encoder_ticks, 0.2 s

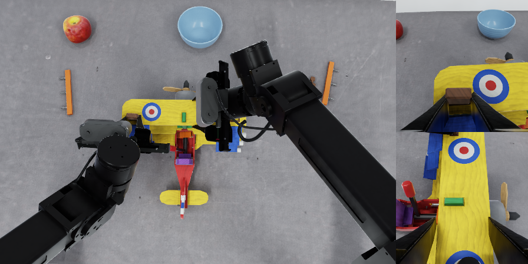R joints 27 113 97 -44 -31 -59, 399 -6 155, 14 65 -75, 98 0 18, 54. L joints -36 83 48 1 -29 -16, 377 128 159, 86 -5 -50, -6 -100 -1, 23. Camera 145 -8 766, 32 0 -95, 1 -100 0
2358,3336,3154,1549,1699,1372,54,1634,2990,2592,2064,1719,1861,23

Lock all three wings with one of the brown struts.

2358,3336,3154,1549,1699,1373,42,1676,2964,2566,2092,1827,1956,12
